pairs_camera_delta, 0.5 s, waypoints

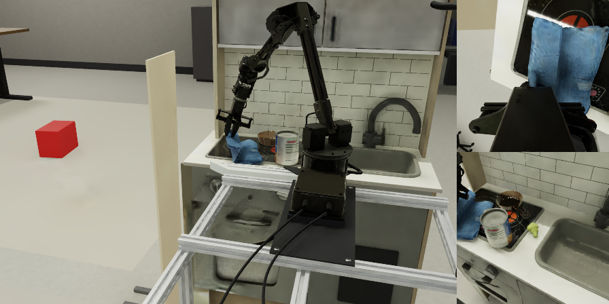R 4 -55 1176, -30 92 27, 95 27 14, 9. Camera 451, 0 -93 -37

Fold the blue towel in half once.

position x=-41 y=-24 z=-2 rotation rx=+4.1 ry=+2.6 rz=-10.4 grip=-2
